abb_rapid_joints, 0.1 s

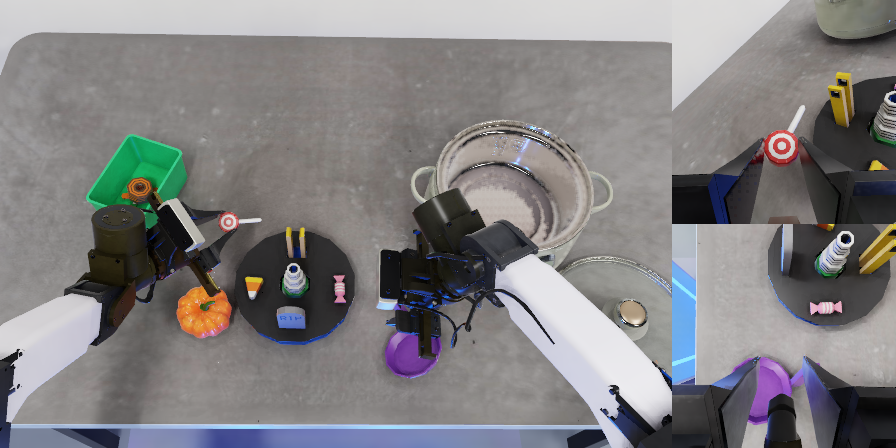R joints 27 85 67 -55 -21 -58, 256 -106 128, 4 42 -91, 100 -6 2, 35. L joints -13 90 40 22 28 39, 395 137 115, 65 -62 -44, -76 -54 -36, 29. Camera -39 -15 904, 48 -2 -88, -1 -100 1
T_ROB_R: MoveAbsJ [27.2,84.8,67.3,-55.3,-20.7,-57.5], vmax, fine, tool0;
T_ROB_R: g_MoveTo 34.6;
T_ROB_L: MoveAbsJ [-12.6,89.7,40.0,22.2,27.7,39.4], vmax, fine, tool0;
T_ROB_L: g_MoveTo 28.7;

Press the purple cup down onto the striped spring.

T_ROB_R: MoveAbsJ [27.2,84.9,67.4,-55.8,-21.3,-58.3], vmax, fine, tool0;
T_ROB_R: g_MoveTo 35.0;
T_ROB_L: MoveAbsJ [-11.6,95.3,41.3,28.3,31.8,43.0], vmax, fine, tool0;
T_ROB_L: g_MoveTo 0.0;
